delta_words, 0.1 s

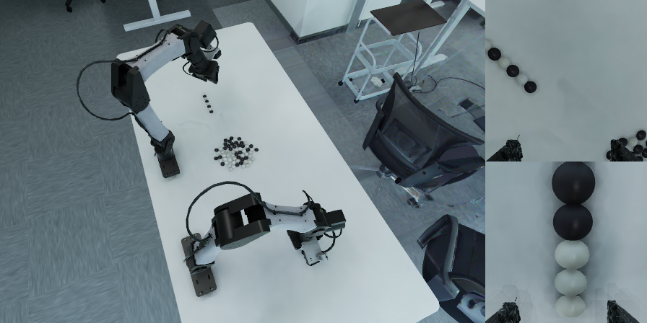R 203 967 228, 4 100 1, -93 4 -37, 46. L -129 782 817, 24 95 22, 90 -14 -41, 47. Camera 994, 0 87 49, 100 0 0

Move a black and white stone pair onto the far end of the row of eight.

R right 6 up 59 near 12 tipaway 1 tipright 3 open 41 L left 18 down 54 away 63 tipnear 6 ccw 29 tipright 1 close 16
